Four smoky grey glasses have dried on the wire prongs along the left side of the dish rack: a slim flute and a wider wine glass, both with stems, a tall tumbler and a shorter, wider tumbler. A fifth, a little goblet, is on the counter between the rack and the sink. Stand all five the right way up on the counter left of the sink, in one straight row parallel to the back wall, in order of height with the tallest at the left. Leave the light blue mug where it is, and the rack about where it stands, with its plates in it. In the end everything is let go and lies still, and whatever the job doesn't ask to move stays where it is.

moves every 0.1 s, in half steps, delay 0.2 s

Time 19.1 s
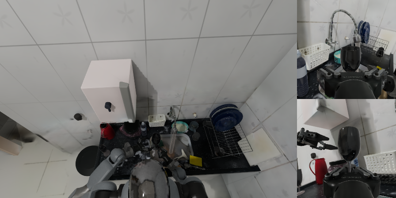C550 R506791365440481578576518562008e575776224 L501774361582533547554482418101e379766260

Re519496507 L544522526
Re521496508 L547518524
L533516520498500502491e509502544
L520512513498500502491e491486541
L507506507500500500460
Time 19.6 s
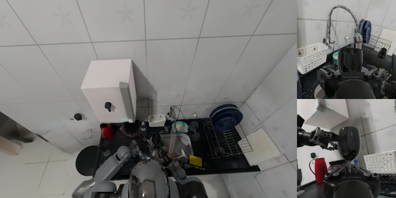C550 R506792365440481578576518562008e577776225 L511778366582534547554481418100e383770271

L502506500500500500460
L498504502500500500460e481478517
L500504500500500500460e476472524
R500500500500500500524 L500504500500500502460
R500500500500500500524 L500504498500500502460
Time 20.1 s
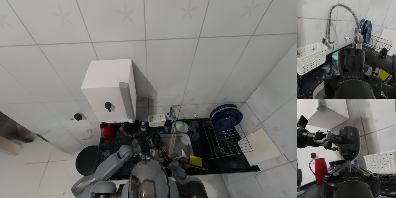C550 R506792365441481578576518562008e578776225 L513778368582534546554481418075e381767277

R505504493500500500519e514494498
R513508484500500500505e516488490 L500496502e476470524
R526514468499500496500 Le473466528
R538518456499498494500
R556516457505492485506 L489500504501494494490
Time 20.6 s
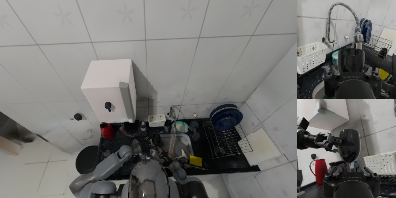C550 R507791363441480578576518562030e581774224 L513779368582534546554481418075e378763279

R567514464511488473506 L478500511504488490490
R578508484517482458512e564466507 L450506522509476483490e469476456
R578506497519476448510e567468521 L428504533512466476490e470476436
R585502510523478445515 L403522535511456471490
R579502511526478443511 L388526540512450465490
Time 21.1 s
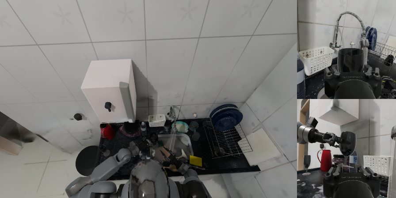C550 R522794354428489568569494572040e594765222 L506778372578522558562480425075e375761272

R576508509526480443516 L379544531508448467490
R574510508528482444511e539474521 L376552524503448470490
R570516506526482441516e522484512 L377562510497452479490e531518424
R567518509526486441511 L376566502496454485490e535516425
R561518508528488442517 L374564489493458493490
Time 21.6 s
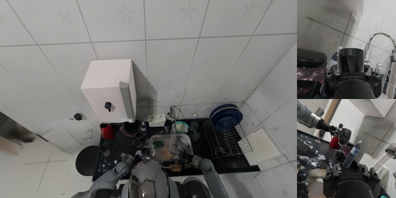C550 R540796355416516553538447576063e609757229 L477785379547497588582465455075e377763251

R554522505528488444512 L377562482490464500490
R550526504526490443515 L378546476488468512490e499474443
R550528506526494441510 L377538469487470520490e498468441
R547530508524496441509e503480480 L376518467488472524490
R547530510522496441505e517468485 L378506468487476530490
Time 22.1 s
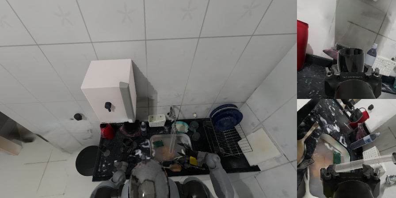C550 R556803357429548551491421561086e610755229 L444801374514505599594467488075e381761233

R551532512518496438500 L391500472489482533490
R552532519516500440500 L405500476491484531490e481458481
R555528525514500439500e526476512 L434510485494488521490e497482483
R560524532512500439500e538472529 L457518491498492512490
R571522536509500437500 L480520499
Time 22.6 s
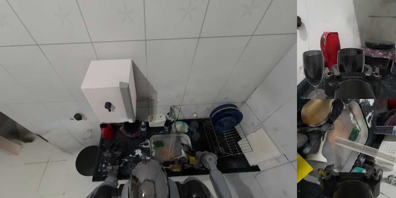C550 R571813362463570561445431546093e611752227 L415805366492517598600496508075e376749224

R574520543504502438500 L493518503
R582512554502500438500 L503506507
R589510559500498437500 L507498507
R586510555499500445500 L507494507
R575508549500500453500 L507496507
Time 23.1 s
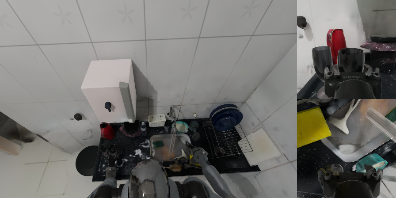C550 R593817373508575565414472543093e619750240 L410809364489518598599501511075e377749223

R551506533499500469500 L507496507
R532506517497500483500 L505496507
R517504509497500491500 L501496504
R508502503
hold
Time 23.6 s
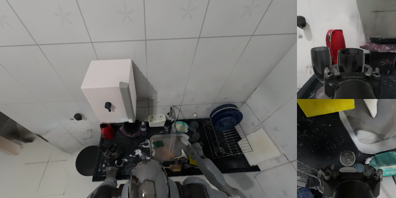C550 R606819382530570564410499543093e621753252 L411808365489517598599500511075e376749224

R504502499
hold
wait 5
R502506502 L500502500
R503512507 L500504500
R507526517 L498512500
